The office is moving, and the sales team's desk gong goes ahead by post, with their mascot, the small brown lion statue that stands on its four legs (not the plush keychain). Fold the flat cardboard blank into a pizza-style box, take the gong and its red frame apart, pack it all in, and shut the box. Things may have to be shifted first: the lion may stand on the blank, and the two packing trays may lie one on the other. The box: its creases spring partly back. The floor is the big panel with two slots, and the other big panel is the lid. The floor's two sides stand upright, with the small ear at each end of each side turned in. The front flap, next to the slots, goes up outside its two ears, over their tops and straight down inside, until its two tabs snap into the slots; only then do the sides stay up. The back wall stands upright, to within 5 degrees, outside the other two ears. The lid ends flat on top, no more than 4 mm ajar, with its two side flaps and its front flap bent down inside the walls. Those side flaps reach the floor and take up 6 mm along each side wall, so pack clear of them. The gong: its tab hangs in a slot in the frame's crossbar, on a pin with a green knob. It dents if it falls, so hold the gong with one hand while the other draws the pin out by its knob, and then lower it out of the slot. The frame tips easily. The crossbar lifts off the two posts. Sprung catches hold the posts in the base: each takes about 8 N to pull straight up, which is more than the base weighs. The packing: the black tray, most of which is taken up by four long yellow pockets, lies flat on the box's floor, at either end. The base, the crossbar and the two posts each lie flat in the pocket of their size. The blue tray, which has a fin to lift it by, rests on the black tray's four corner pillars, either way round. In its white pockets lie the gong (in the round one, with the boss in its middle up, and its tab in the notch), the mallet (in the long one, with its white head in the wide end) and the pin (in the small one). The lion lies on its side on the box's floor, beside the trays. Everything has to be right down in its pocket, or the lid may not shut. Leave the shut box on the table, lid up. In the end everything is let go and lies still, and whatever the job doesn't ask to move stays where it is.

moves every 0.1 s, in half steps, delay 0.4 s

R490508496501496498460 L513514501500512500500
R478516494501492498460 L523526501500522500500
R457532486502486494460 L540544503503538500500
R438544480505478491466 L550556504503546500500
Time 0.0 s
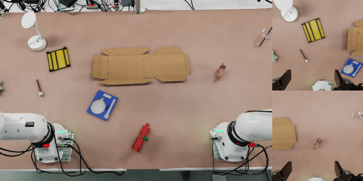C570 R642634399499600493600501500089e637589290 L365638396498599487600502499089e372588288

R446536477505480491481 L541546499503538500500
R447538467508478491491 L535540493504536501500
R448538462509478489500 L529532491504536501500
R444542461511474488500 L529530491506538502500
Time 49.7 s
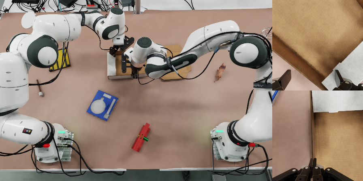C570 R491750369478598498496501600004e606633339 L467754414491599492435488425090e399633341

R503500505 L479494479496496502500
R503500505 L479494479496496502500
R503500505 L479494482
R503500505 L484496488
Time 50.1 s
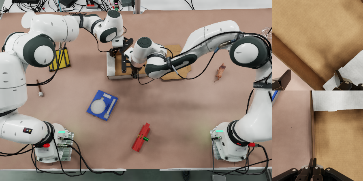C570 R491750369478598498496501600004e606633339 L467755414495600495436492423090e397630340

R503500505 L490496494
R503500505 L496498499
R503500505
R503500505 L503504503
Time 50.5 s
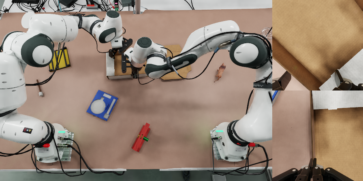C570 R491750369478598498496501600004e606633339 L465754411494600493437491422090e397629340

R503500505 L505504504
R503500505 L505504504
R503502505 L505504504
R503500505 L505504504
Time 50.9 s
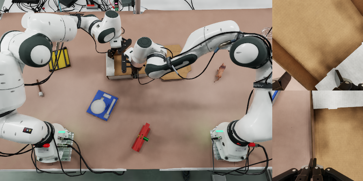C570 R491750369478598498496501600004e606633339 L464753410494600493438490422090e396627339

R503500505 L505504504
R503500505 L505504504
R503500505 L505504504
R503500505 L499506504504488498500
R503500505 L493508505508478499500
R503500505 L488512505513466501500
R503500505 L482510500511462502500
R503500505 L476506495513460503500
R503500505 L473500492514460505500
R503500505 L465498488510456506500
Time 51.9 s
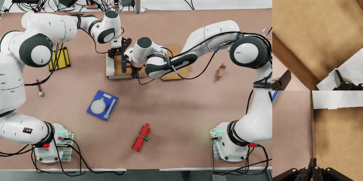C570 R491750369478598498496501600004e606633339 L464754412495600495443493418090e396627339

R503500505 L459496486506452508500
R503500505 L456496483502448510500
R503500505 L454496483502444510500
R503502505 L453498480499444510500
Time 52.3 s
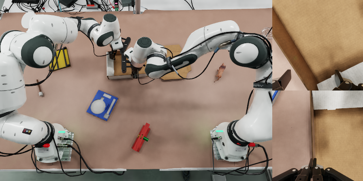C570 R491750369478598498496501600004e606633339 L463757413496600500461498408090e398626338

R503500505 L455498479499444510500
R503500505 L457496476498444506500
R503500505 L460494473499444504500
R503500505 L461492471497444503500
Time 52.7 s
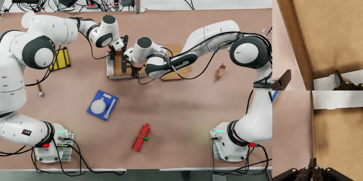C570 R491750369478598498496501600004e606633339 L459758414494600501487500401090e399625337

R503500505 L463492470499444502500
R503500505 L464490468500444500500
R503500505 L465490470500444500500
R505500507 L467490468500444500500
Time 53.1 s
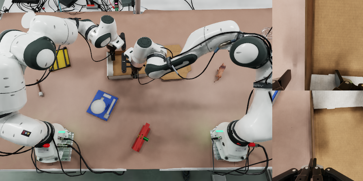C570 R491750369478598498496501600004e606633339 L455758413492600499515500401090e400624336

R505500507 L467490468500444500500
R505500507 L468490467501444498500
R505500507 L469490465501444498500
R505500507 L471490464501444498500
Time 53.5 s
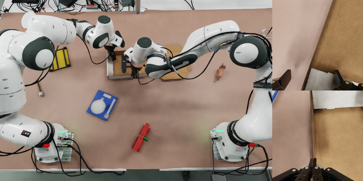C570 R491750369478598498496501600004e606633339 L452759412494600498543500410090e399622334

R505500507 L472490462500444500500
R505500507 L475490462500444500500
R505500507 L476490460500444500500
R505500507 L477490459500444500500
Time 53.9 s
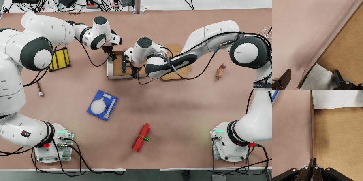C570 R491750369478598498496501600004e606633339 L449759410497600498567500426090e399620333

R505500507 L480490459500444500500
R505500507 L482490457500444503500
R505500507 L482490457500444503500
R505500507 L485490463499462502500
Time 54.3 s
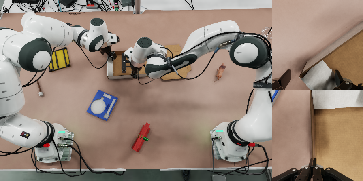C570 R491750369478598498496501600004e606633340 L447758408500600498586499448090e399618331

R505500507 L486492464500462500500
R505500507 L485492463500458500500
R505500507 L485492466499466502500
R505500507 L485490466499462502500
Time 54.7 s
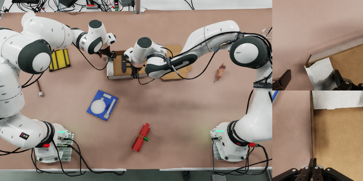C570 R491750369478598498496501600004e606633340 L445758405500600499597500474090e400615328

R505500507 L485490463499458502500
R505500507 L485492466499466502500
R505500507 L485492471499478502500
R505500507 L487492475499490502500
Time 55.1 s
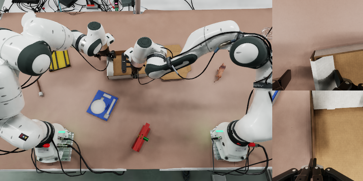C570 R491750369478598498496501600004e606633340 L445758403501600500600499493090e401614326

R505500507 L487492478
R505500507 L487492478
R505500507 L487492478
R505500507 L486492480
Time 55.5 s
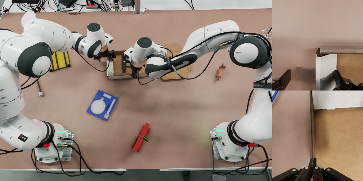C570 R491750369478598498496501600004e606633340 L445758402501600501600499508090e402613325

R505500507 L489494482
R505500507 L494496489
R505500507 L498498493
R506500505
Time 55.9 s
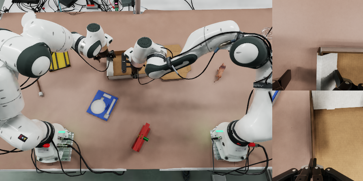C570 R491750369478598498496501600004e606633340 L444758401501600501600499510090e402612324

R506500505
R506500505 L502504501
R506500505 L502504501
R506500505 L502504501
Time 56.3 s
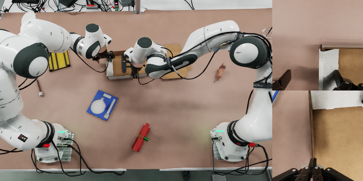C570 R491750369478597498496501600004e606633340 L443757399501600500599499510090e401611323

R506500505 L502504501
R506500505 L502504501
R506500505 L502504501
R506500505 L502504501
R506500505 L502504501
R506500505 L503504503
R506500505 L502504504
R506500505 L509502505500500500460
R506500505 L515500508500500500460
R506500505 L521500510500500500460
R506500505 L522500511500500500460
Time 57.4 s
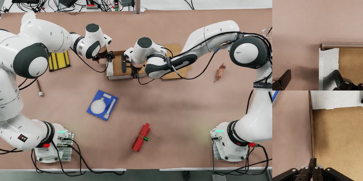C570 R491750369478597498496501600004e606633340 L443757398500600500599500510090e401611323

R506500505 L519502514500498500460
R506500505 L518500516503498500460
R506500505 L515500516503498500461
R506500505 L507500517503498500475
